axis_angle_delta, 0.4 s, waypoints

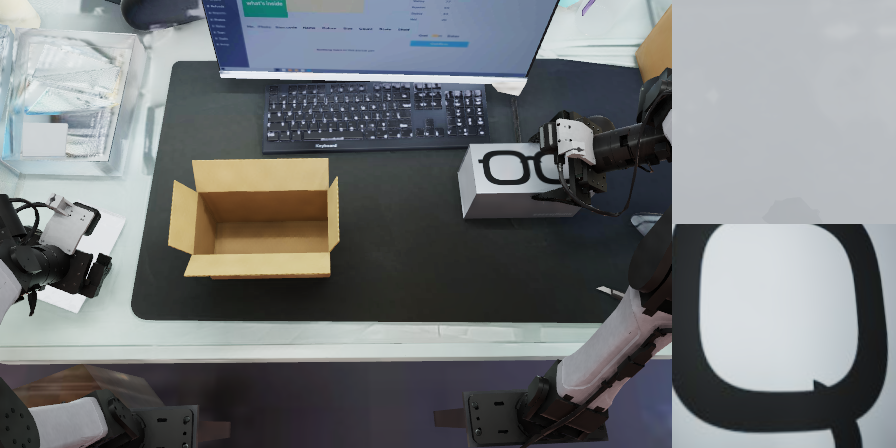R 369 -345 102, 15 65 -74, 99 -8 13, 94. L 278 404 20, 38 -3 -93, -38 -92 -13, 94. Camera 8 -2 865, 35 -2 -94, -5 -100 1

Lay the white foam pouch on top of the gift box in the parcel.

right position: 0.0 0.3 -0.3; rotation: -0.09 0.96 0.25 10.2
left position: 0.9 2.1 -1.2; rotation: -0.80 0.60 0.06 6.8
